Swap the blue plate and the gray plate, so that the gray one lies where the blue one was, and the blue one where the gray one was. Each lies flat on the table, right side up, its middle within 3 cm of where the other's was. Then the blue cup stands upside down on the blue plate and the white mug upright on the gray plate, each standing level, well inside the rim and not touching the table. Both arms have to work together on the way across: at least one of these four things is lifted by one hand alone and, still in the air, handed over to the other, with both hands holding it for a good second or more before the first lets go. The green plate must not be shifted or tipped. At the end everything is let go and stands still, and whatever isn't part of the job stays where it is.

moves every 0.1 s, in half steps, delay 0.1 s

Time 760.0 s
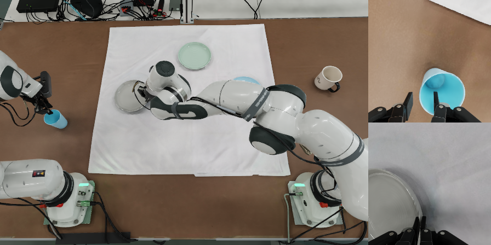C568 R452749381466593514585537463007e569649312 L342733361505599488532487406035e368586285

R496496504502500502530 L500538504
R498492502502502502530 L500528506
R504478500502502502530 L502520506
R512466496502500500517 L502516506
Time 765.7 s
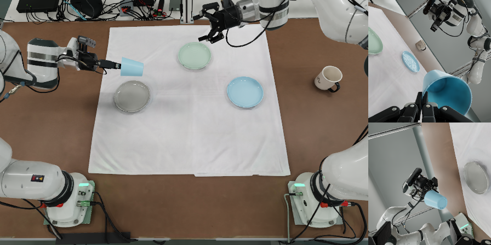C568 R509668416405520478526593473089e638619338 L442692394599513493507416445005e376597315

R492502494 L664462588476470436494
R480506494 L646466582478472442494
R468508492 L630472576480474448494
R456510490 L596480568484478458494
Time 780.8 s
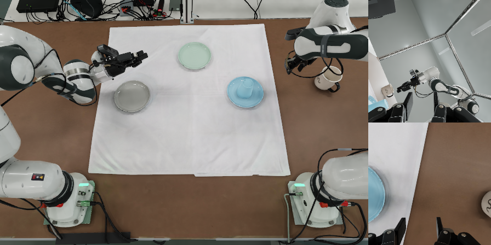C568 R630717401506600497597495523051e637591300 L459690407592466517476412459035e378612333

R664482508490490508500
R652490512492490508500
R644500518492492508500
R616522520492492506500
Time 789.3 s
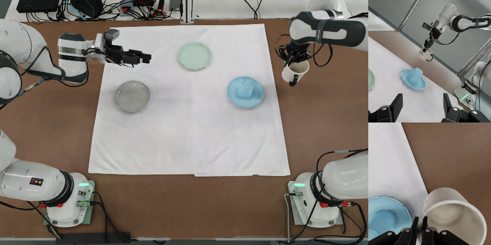C568 R614711405500600492593497464011e634593305 L467692401598518492504442419065e383599318

R312466506500566508490 L520514494552522554500
R310474510500566508490 L520512496552522554500
R308486512498566508490 L520512496552520552500
R304496516496568508490 L518512494550520552500
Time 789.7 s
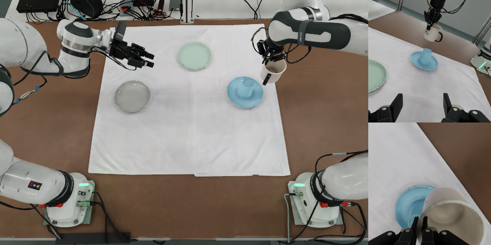C568 R587705405497600495577499436011e629593304 L470693399588546491508466406065e386594309

R302506518496568510490 L518510492546518548500
R302512522496566508490 L516510490542518544500
R304516524498566508490 L512508492532514536500
R304520528498566506490 L508506496524510528500
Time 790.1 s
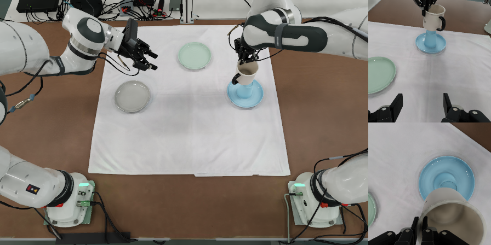C568 R559704404494600497552500415011e622597309 L473694397574567496503491400065e388591302

R306524530500566504490 L502504500514504518500
R306526532500566504490 L500504504508500512500
R316528532500562504490 L500506504504498508500
R328528534500558502490 L502506504502498508500
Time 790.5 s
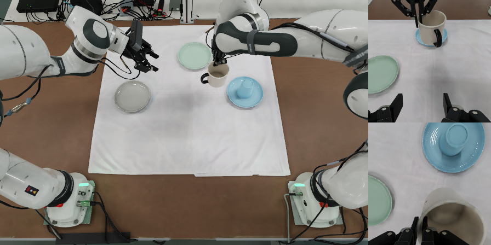C568 R531706404492600499522501402011e612604316 L473695396569573500500500400065e388590299

R360526534500548502490 L512512504500500506500
R386522534500542502490 L520518502
R424516532500530502490 L532532504
R454510530498520502490 L544546508
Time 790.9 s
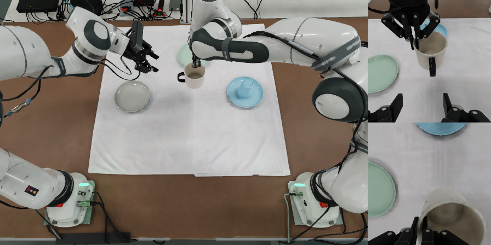C568 R510709405492600502499502400011e600613321 L473695396568573500500500400065e388590299

R476506526498512502490 L556562512
R488504522498508502490 L566572516
R492504518500508502490 L570572520
R494504514500506500490 L572568526
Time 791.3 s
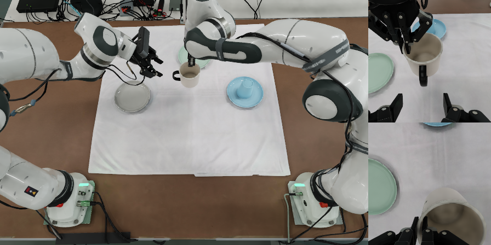C568 R507709406492600502495502400011e597617322 L478702393566575500500500400065e391592301

R494506514498506500490 L568558530
R492506512 L564552532
R492506512 L556542532
R494506510 L550536530
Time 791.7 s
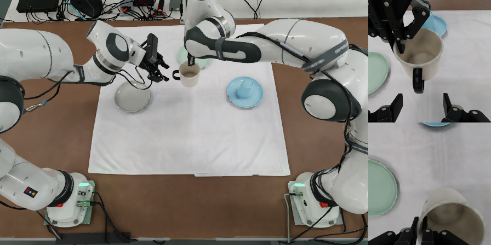C568 R506709407492600502493501400011e597618323 L484710393566575499500499400065e395595306

R496504506 L542526528
L538520526
L532514526
R502496498 L530512526
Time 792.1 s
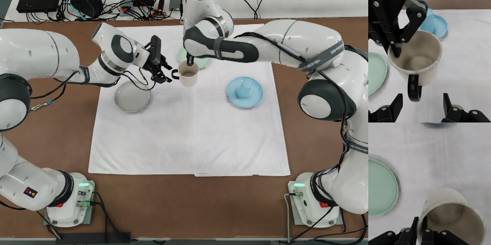C568 R506710408492600502492501400011e596620324 L486712394566575499500499400065e397596308

R502496498 L528512524
R502498496 L528512524
R502498496 L526514522
R502498496 L518512516
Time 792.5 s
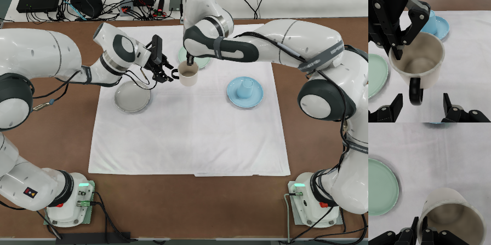C568 R505710408492600502492501400011e596620324 L488713395566575500500500400065e397597310

R502498496 L510506512
R502498496 L500500506
R502498496 L496494502
R502498496 L492492498
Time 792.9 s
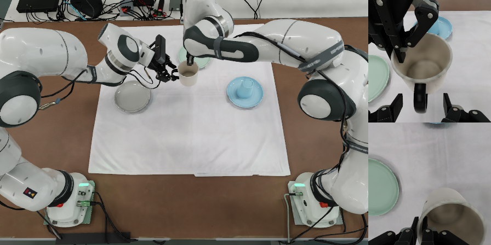C568 R505710408492600502492501400011e596620324 L491715397567575500500500400065e399599312

R502498498 L494494496
R504498498 L494494492
R504498498 L496494492
R504500498 L496494492
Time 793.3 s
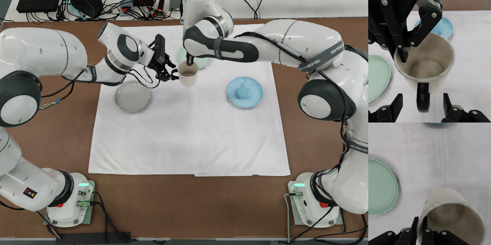C568 R505710408492600501492501400011e596620324 L490714398567575501501500400065e399599312

R504500498 L496494492
R504502498 L496494492
R502502498 L496496492
L494498492
L494500492
L496500492
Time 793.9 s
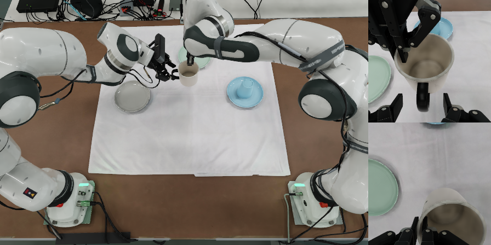C568 R506710408492600501492501400011e596620324 L490714398567575501501500400065e399599312

L498500496
hold
hold
hold
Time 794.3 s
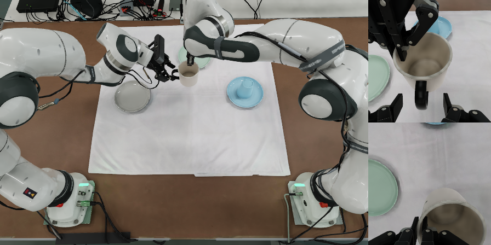C568 R506710408492600501492500400011e596619324 L490714397567575500500500400065e399598311

hold
L500500502500500500460
L500500502500500500460
L500500502500500500460
L502500500500500500460
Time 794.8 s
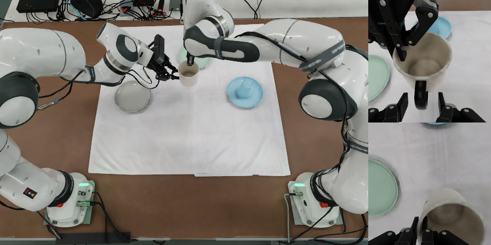C568 R506710408492600501492500400011e596619324 L490714397567575500500500400042e399598311

L502500500500500500465
L502500500500500500475
L502500498500500500483
R502500504 L504500500500500500483
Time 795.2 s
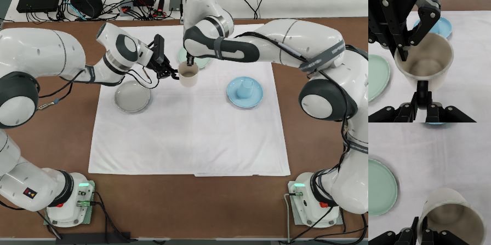C568 R506710408492600501492501400011e596619324 L490714397567575500501500400017e399598311

R502500504 L504500500500500500483
R502500504
R502500504
R502500504
R502500504
R502500504
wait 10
R500500502500500500538
R500500502500500500538
R500494502500500502538
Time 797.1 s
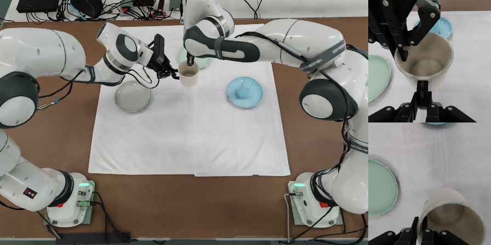C568 R506709408492600502492501400017e597619324 L490713397567575500501500400017e399598311

R496488494500498500526 L496502502
R492470488498498500514 L492504506
R488454480 L488504508
R490426478 L482504508
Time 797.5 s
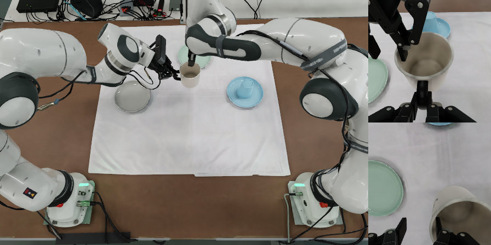C568 R507708411491600503490502400049e597619324 L491713396567574500500500400017e399598311

R494404478 L476504508
R506382476 L452508504
R518370476496496498500 L430510500
R528374476494496498540 L390512492
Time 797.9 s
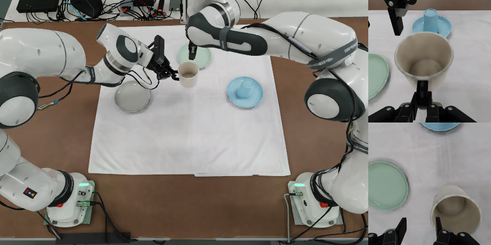C568 R508695411491599505490504401049e599616322 L488715396566575500501499400017e398598311

R536382474494496500540 L360508484
R532410474492494500539 L332504476
R526434474492492500527 L316498470504502496490
R510464472490492500514 L310496464
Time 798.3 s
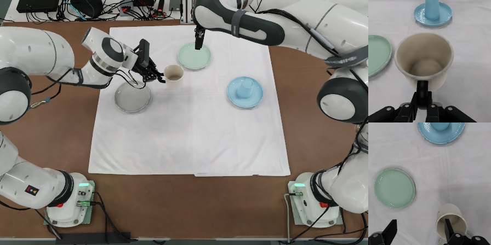C568 R515678412492599506488505401081e603610319 L469721397565576500501499400017e393597311

R496484472490492502500 L312496462
R488496470490492502500 L318498460
R486498472492492502500 L322500462504500496490
R486498472492492502500 L342512464
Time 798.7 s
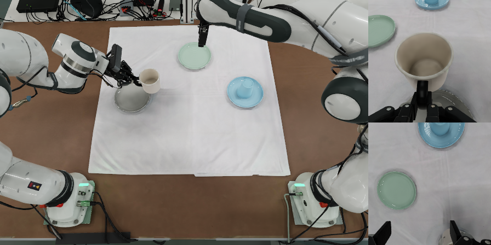C568 R517675412492600506488505401089e604609318 L441724394566575501503499400017e385593307

R486498472492492502500 L360520466
R488498474492494500500 L396528470504506500490
R490496482496496500500 L424532474504508500490
R490496488 L456532480502508500490
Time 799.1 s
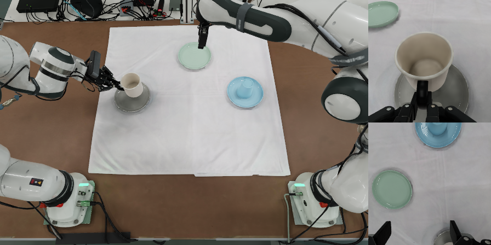C568 R517675409491600502491502400089e604609318 L420729391566575503505500400017e379592307

R492496496 L478534486502508500490
R496496498 L490524492502506500490
L494516496
L494506500
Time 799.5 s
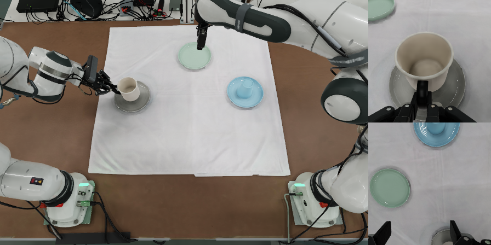C568 R516675408491600502492501400089e604609318 L416733389566575502503500400017e379593308

L494500504
L496498504
L496498504
L496498504
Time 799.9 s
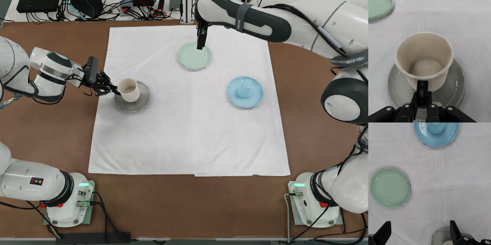C568 R516674408491600502492501400089e604609318 L416734389566575502502500400017e379593309

L496498504
L498498504
hold
hold
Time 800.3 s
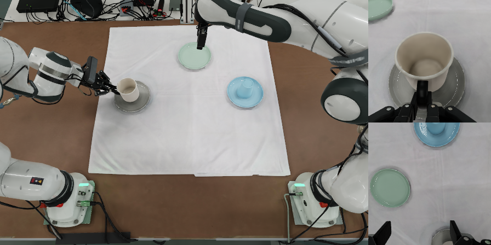C568 R516674408491600502492501400089e604609318 L416734389566575502501502400017e378593309

hold
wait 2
L502504502
L504508502
L504518502
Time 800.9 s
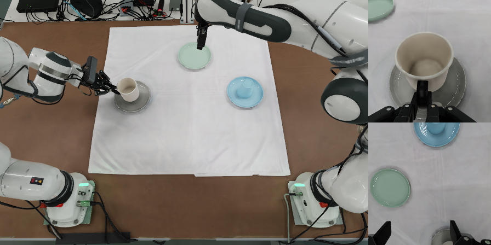C568 R516674408491600502492501400089e604609318 L416733389566575503502502400017e378593309

L506528504
L508538504
L508544506
L508542508
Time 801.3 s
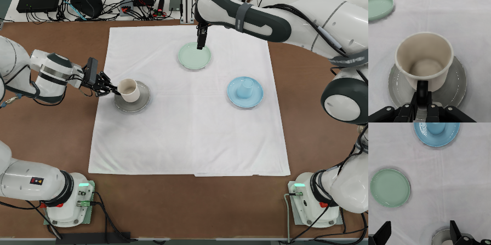C568 R516674408491600502492501400089e604609318 L416736389567574503502502400017e379594311

L508538508
L506528508
L506520506
L504514506
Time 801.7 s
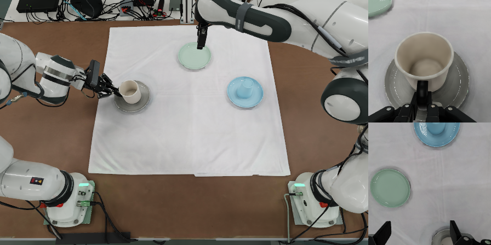C568 R516674408491600502492501400089e604609318 L417740389567574502502501400017e379596315

L504510504
L502508504502500504540
L502508504502500504540
L498502502502500504540
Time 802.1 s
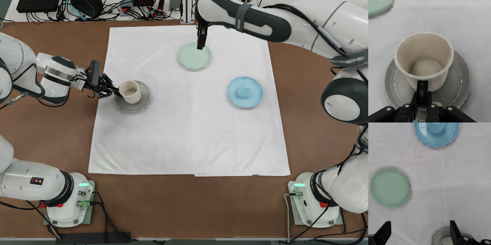C568 R516674408491600502492501400089e604609318 L417741390567574502502502400021e379597315

L492496500500500502534
L478480498500500502522
L466466498500500502510
L446442494
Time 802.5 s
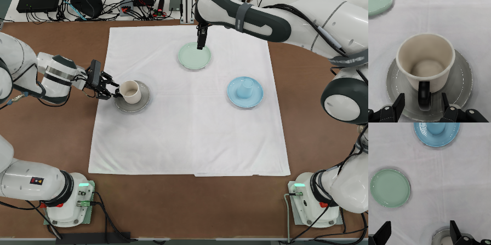C568 R516675408491600502492501400089e604609318 L417740391566575503502503400059e379597315

L430420488
L416392482
L410372476
L414370470494500500529
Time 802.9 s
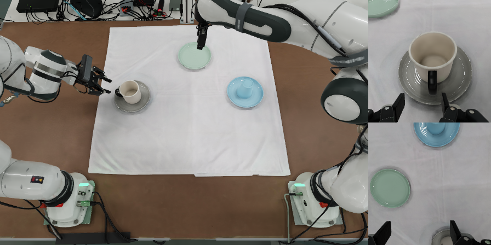C568 R516675408491600502492501400089e604609318 L408732393566575505502505400059e376594310

L420376464494500500529
L438400462494500500529
L454424462494500500517
L472456462492500502505
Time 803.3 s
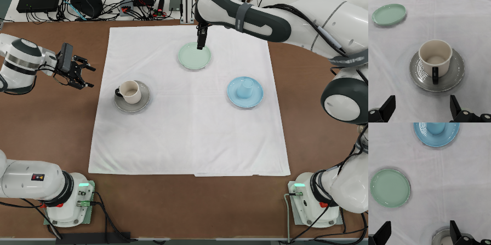C568 R516675408491600502491501400089e604609318 L397716394566574506502506400086e372589299

L484478462492502502500
L492492462490502504500
L492496464490502504500
L492494464490502504500
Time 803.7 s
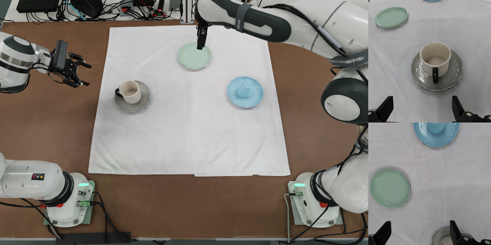C568 R516675408491600502491501400089e604609318 L395712394567574506502506400088e372588296

L492494466492502502500
L494492472494500502500
L494490478
L496492486
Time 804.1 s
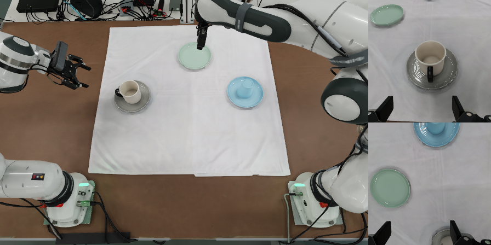C568 R516675408491600502491501400089e604609318 L394712390566575503502502400088e372588295

L500494494
hold
hold
L500504504
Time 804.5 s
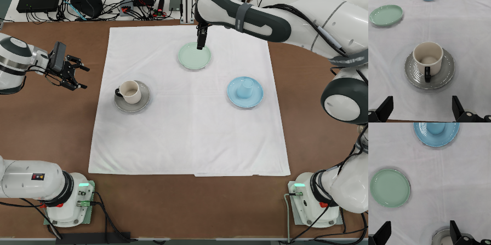C568 R516675408491600502491501400089e604609318 L394711389566575503502502400088e372587293

L500504504
L500504504
L500504504
L500504504
L500504504
L500504504
L500504504
L500504504
L500504504
L498504504
L498504504
L498504504
L498504506
L500502506
L500500506
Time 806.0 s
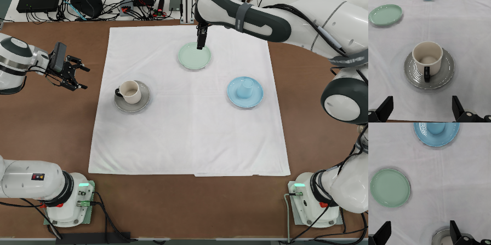C568 R516674408491600502491501400089e604609318 L394711389566575503502502400088e372588293

L500500504
hold
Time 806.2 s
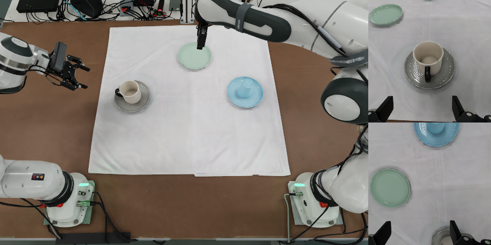C568 R516674408491600502491501400089e604609318 L394711389566575503502502400088e372588294

done
